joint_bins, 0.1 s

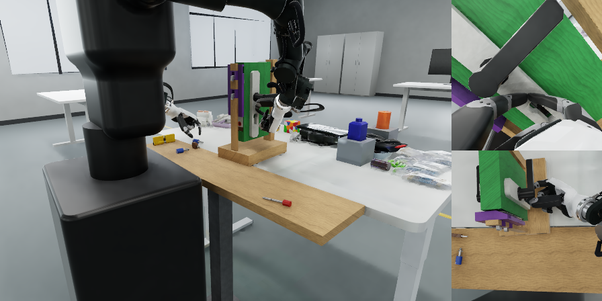R joints 75 -16 -31 59 31 22 2, 435 -12 180, -16 99 -1, 70 11 -71, 0, tips -3 126 200, -3 148 204, -13 120 143, -34 125 145, -52 130 146. L joints -27 50 -10 -82 63 28 7, 371 308 39, 20 -59 -79, 95 32 0, 44, tips 11 103 207, 12 167 213, 20 120 144, 41 126 145, 59 131 145. Camera -231 -769 348, 55 78 -30, 81 -58 -1

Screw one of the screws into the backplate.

128 128 128 128 128 128 128 0 128 128 128 128 128 128 128 128 128 128 128 128 128 128 128 132 126 122 130 132 125 129 99 128 128 128 128 128 128 128 128 128 128 128 128 128 128 128
